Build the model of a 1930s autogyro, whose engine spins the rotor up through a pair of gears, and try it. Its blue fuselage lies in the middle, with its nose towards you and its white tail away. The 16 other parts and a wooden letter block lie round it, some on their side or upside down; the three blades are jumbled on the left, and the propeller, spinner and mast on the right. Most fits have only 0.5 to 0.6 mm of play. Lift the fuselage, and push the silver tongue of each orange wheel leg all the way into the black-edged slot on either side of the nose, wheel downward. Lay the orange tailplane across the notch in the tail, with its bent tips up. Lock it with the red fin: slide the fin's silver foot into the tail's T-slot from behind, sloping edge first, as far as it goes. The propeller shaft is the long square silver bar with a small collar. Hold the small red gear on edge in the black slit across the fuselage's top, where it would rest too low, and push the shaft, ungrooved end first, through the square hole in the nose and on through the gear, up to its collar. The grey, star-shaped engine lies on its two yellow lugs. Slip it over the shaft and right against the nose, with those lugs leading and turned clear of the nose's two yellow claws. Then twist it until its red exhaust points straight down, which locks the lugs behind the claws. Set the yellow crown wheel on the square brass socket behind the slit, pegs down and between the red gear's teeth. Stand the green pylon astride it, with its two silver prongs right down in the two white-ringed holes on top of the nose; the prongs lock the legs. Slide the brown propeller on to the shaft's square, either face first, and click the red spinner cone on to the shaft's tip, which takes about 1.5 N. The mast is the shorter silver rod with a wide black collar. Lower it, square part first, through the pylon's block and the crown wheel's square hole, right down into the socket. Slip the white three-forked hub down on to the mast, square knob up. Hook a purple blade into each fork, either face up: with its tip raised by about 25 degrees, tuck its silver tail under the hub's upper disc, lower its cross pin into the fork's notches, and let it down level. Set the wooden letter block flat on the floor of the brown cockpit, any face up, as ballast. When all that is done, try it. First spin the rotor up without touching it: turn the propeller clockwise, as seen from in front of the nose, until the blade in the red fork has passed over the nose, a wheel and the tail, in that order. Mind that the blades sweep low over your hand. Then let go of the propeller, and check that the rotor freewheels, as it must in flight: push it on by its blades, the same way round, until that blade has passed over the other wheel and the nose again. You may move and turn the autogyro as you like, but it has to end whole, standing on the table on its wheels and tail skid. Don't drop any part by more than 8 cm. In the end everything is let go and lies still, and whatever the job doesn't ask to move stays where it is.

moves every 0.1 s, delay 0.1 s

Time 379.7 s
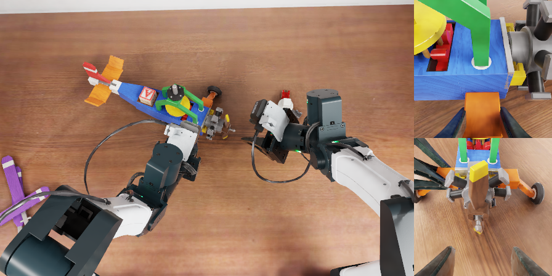C569 R526702330426557535542498591045 L491714333531551580593500464026

R540498483501500494500
R540497484502500494500
R528495489504498496500
R529494491504498496500
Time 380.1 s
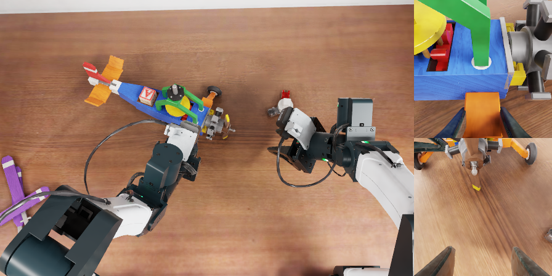C569 R540703325431564534545501589045 L491714333531551580593500464026

R532494489503499495500
R539492491503500494500
R529489497506499495500
R531490498507499494500
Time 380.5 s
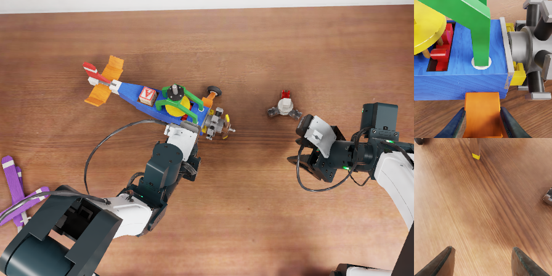C569 R550704320435569532548505588045 L491714333531551580593500464026

R535493494504500493500
R542495491503501492500
R532495495504500492500
R533496495504499492500
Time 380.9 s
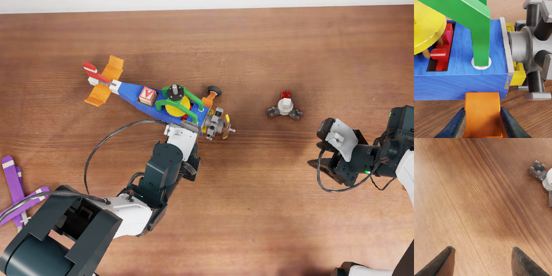C569 R562703317440573533551503586045 L491714333531551580593500464026

R536498492501500492500
R543500491500501491500
R533502493501500492500
R533503491500499492500
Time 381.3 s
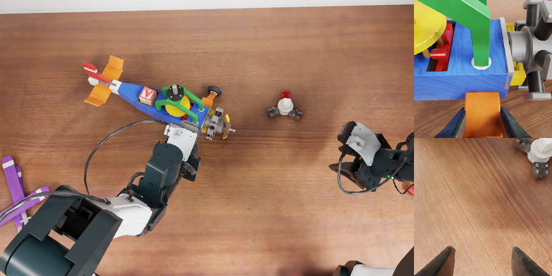C569 R572703315445576533554502584045 L491714333531551580593500464026

R536502489498500493500
R543503488497501492500
R533503491499500493500
R533503490498500492500
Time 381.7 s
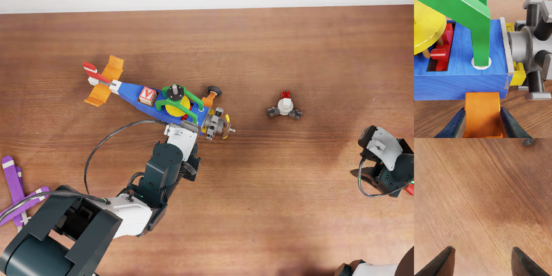C569 R583703312451581532557502582045 L491714333531551580593500464026

R536503487497500493500
R543503486496502492500
R533504488497500493500
R532503488497500493500
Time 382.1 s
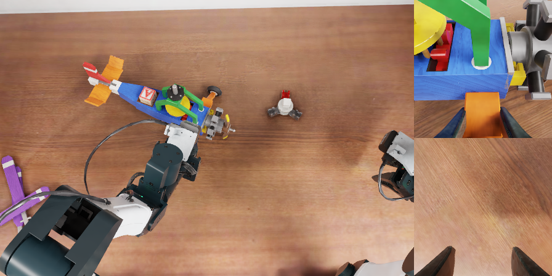C569 R596704308458586531560500580045 L491714333531551580593500464026

R535503486496501494500
R542504485495502493500
R532504487496501494500
R531503487496500494500
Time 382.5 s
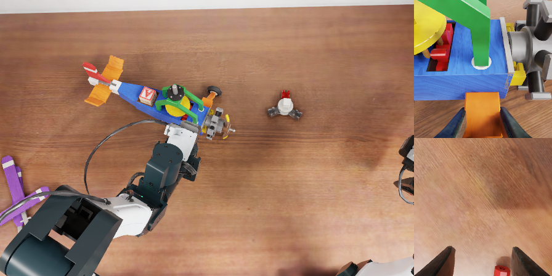C569 R606704305464589529562500578045 L491714333531551580593500464026

R531502486495501494500
R533503486495501494500
R528503487496501495500
R522503488496500497500
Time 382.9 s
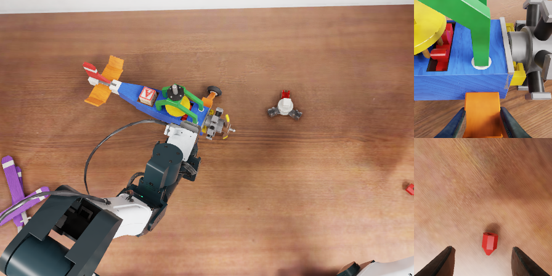C569 R616705303471592527564498577045 L491714333531551580593500464026

R515507492497500498500
R510511494
R507512496498500499500
R506512496
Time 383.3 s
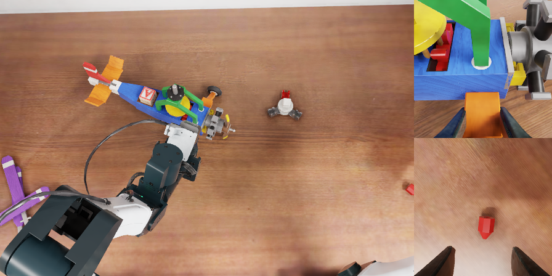C569 R620706301472593524565500576045 L491714333531551580593500464026

R505512496
R504512496498500499500
R503513495
R501512494
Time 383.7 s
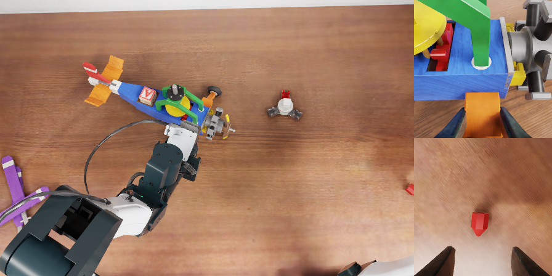C569 R623708301475594524565498576045 L491714333531551580593500464026

R498510494
R496509493
R497508494
R497508494
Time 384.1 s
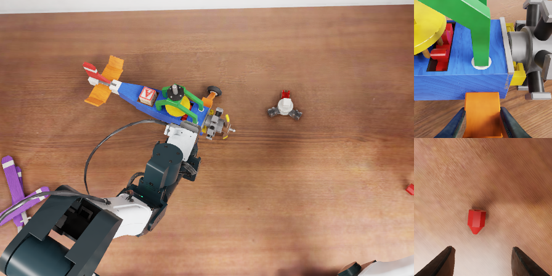C569 R623709302475594524565498576045 L491714333531551580593500464026

R497507494
R497506494
R499503496
R500502498
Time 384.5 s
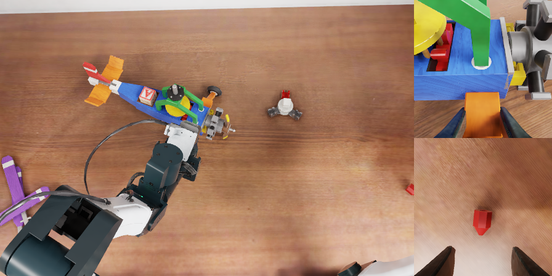C569 R623711300474594522565500576045 L491714333531551580593500464026

R500501500
hold
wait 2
R498509502500502500500
R496519504499502501500
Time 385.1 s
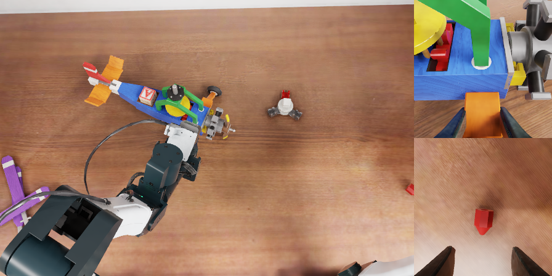C569 R623712300475594523565499576045 L491714333531551580593500464026

R495516503498502502500
R494516503498503503500
R495514505499503501500
R493515505499503502500
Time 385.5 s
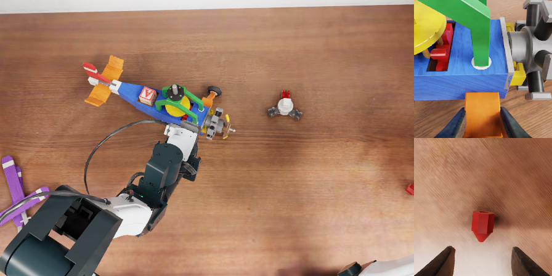C569 R623718300475594523566499575045 L491714333531551580593500464026

R493510504499502502500
R494508504
R495507505
R494508505
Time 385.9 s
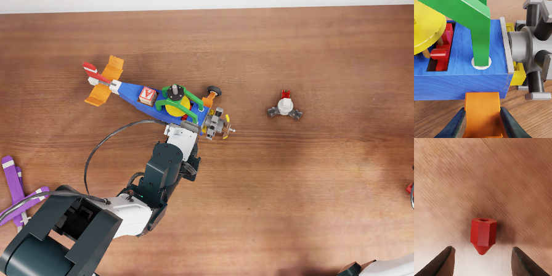C569 R622721301475594523567500574045 L491714333531551580593500464026

R493508505
R494507505
R494507505
R495505505
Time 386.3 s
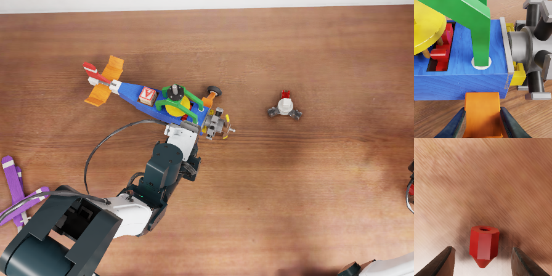C569 R621724301475594522567500574045 L491714333531551580593500464026

R495503504
R496501504
R496500504
R497499504
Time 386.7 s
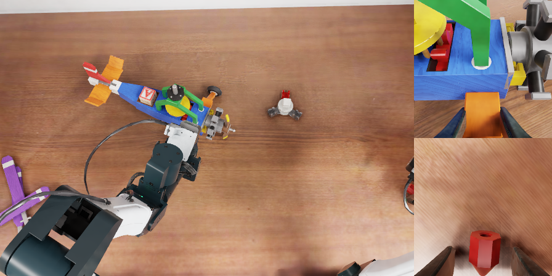C569 R621725302474594522567501574045 L491714333531551580593500464026

R497499504
R498499503
R498499502500501501460
R499499501500501501460
